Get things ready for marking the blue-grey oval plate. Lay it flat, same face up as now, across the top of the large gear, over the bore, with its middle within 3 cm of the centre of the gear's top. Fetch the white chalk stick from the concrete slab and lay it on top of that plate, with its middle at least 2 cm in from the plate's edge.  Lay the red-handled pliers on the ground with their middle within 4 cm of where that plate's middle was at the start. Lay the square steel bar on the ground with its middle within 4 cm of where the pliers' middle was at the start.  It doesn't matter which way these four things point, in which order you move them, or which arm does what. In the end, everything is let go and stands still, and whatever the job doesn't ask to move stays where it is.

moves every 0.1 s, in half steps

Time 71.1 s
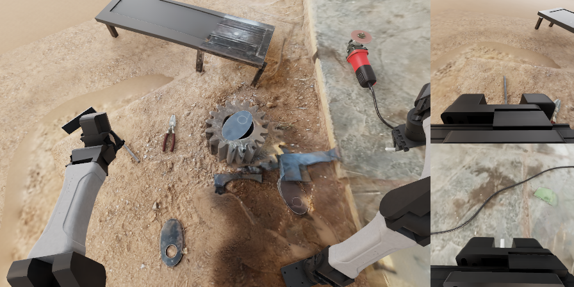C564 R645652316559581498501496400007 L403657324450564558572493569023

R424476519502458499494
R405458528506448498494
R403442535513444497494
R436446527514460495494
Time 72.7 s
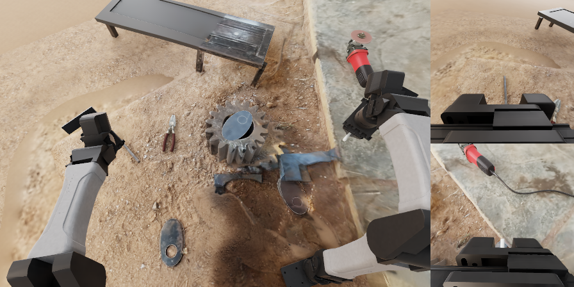C564 R602643327542582539572496430007 L403657324450564558572493569023

R425476515511460501494
R419476517510456502494
R435478511508464501494
R425478515511458501494
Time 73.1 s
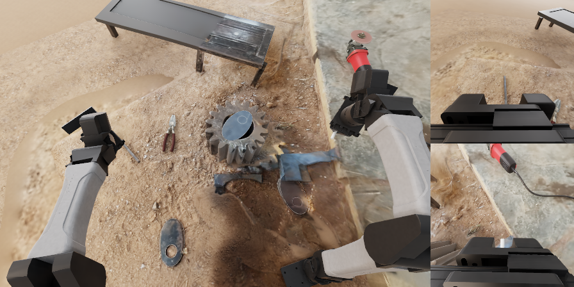C564 R592643329534583545583496445007 L403657324450564558572493569023

R419478517511456501494
R437478513511464501494
R425478515511460501494
R421478516511456501494
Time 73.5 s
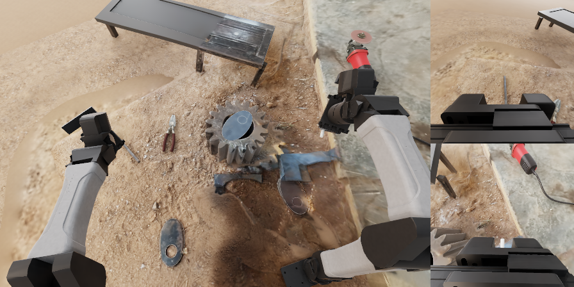C564 R582643331524583551592497461007 L403657324450564558572493569023

R408478519511448501494
R397480521511442504494
R395480523511442504494
R398480526511442504494
